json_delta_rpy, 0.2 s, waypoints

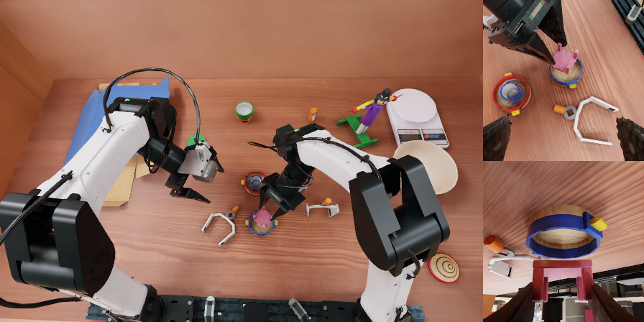R 238 -28 73, -45 44 -78, -70 -71 1, 40. L 268 106 186, -23 -67 -70, -94 34 -1, 78. Camera 49 6 752, 44 5 -90, 3 -100 -4

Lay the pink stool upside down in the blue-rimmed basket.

{"right": {"position": {"x": -2.7, "y": 2.8, "z": -0.2}, "rotation": {"roll": 0.9, "pitch": 1.0, "yaw": 0.4}, "grip": 0.32}, "left": {"position": {"x": 0.8, "y": 0.2, "z": -1.0}, "rotation": {"roll": -0.2, "pitch": 0.2, "yaw": 0.4}}}
